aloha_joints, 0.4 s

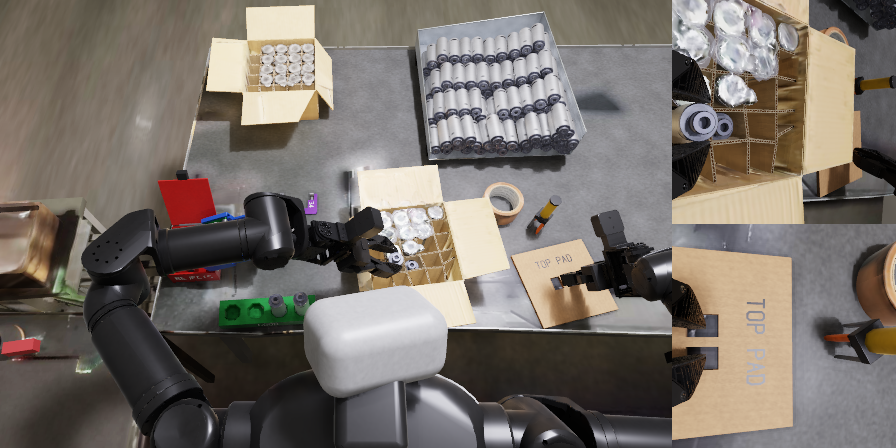R joints 58 -87 -48 -101 -77 55 11, 391 -515 47, 33 9 -94, 25 -97 0, 22. L joints 94 138 85 -117 78 35 -3, 396 -89 141, 13 -74 -66, -98 -18 0, 32. Camera -38 29 1153, 46 2 -89, 1 -100 -1
[1.639, 2.408, 1.476, -2.046, 1.361, 0.610, -0.051, 0.35, 1.007, -1.523, -0.846, -1.761, -1.342, 0.957, 0.184, 0.23]

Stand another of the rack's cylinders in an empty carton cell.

[1.665, 2.414, 1.457, -2.037, 1.334, 0.588, -0.046, 0.51, 1.007, -1.523, -0.846, -1.761, -1.342, 0.957, 0.184, 0.22]
